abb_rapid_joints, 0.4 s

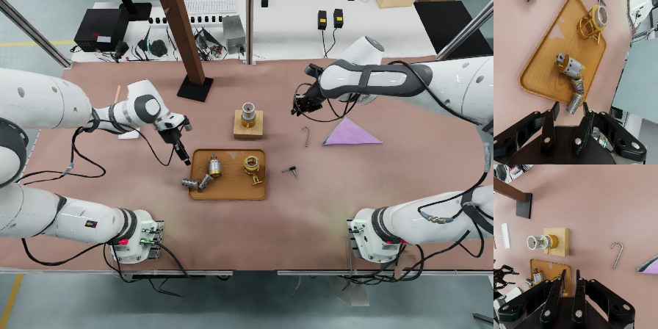R joints 16 -1 15 -133 34 140 6, 450 -191 224, 0 40 -92, 1 -92 -40, 23. L joints -12 1 -12 -146 -33 119 61, 273 295 123, -53 -30 -80, -70 -38 61, 54. Camera -53 17 935, 35 1 -94, -1 -100 -1
T_ROB_R: MoveAbsJ [15.5,-0.8,14.8,-132.5,34.1,140.3,6.2], vmax, fine, tool0;
T_ROB_R: g_MoveTo 23.1;
T_ROB_L: MoveAbsJ [-11.6,1.4,-11.7,-145.6,-32.8,119.2,61.1], vmax, fine, tool0;
T_ROB_L: g_MoveTo 54.1;

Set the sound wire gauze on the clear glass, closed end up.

T_ROB_R: g_MoveTo 22.5;
T_ROB_L: MoveAbsJ [-9.6,-0.7,-9.6,-152.2,-36.0,118.8,84.9], vmax, fine, tool0;
T_ROB_L: g_MoveTo 54.4;
